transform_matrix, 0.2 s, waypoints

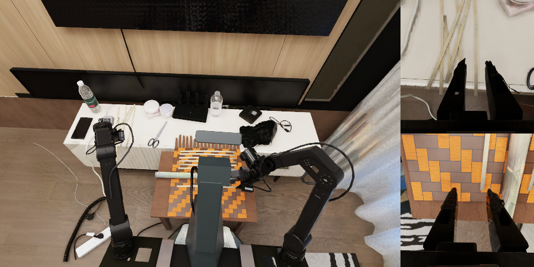R 219 -130 125, -2 38 -93, 100 4 0, 28. L 469 482 134, 83 6 -56, 7 -100 0, 22. Camera -147 26 1049, 56 3 -83, 6 -100 1
right matrix: -0.038 0.999 -0.017 0.219 0.925 0.042 0.378 -0.130 0.378 -0.002 -0.926 0.125; gripper: 0.028
left matrix: 0.557 0.067 0.828 0.469 0.036 -0.998 0.057 0.482 0.830 -0.001 -0.558 0.134; gripper: 0.022

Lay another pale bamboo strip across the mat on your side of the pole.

right gripper: 0.030
left matrix: 0.689 0.060 0.722 0.466 0.043 -0.998 0.042 0.479 0.723 0.003 -0.690 0.115; gripper: 0.021
